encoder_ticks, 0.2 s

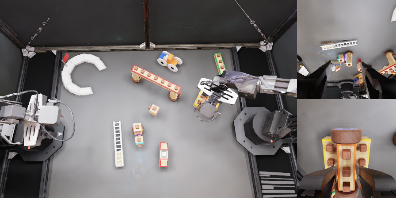R joints -27 -12 44 -2 58 -87, 132 -263 78, 0 1 -100, 50 87 0, 31. L joints -3 -51 39 2 77 -4, 0 291 242, 0 -44 -90, 100 -1 1, 51. Camera -146 0 925, 31 0 -95, -3 -100 -1
1739,1910,2549,2030,2713,1061,31,2009,1470,2492,2072,2920,2000,51

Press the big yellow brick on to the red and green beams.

1660,1939,2478,2032,2750,1085,0,2007,1492,2496,2076,2918,2003,51
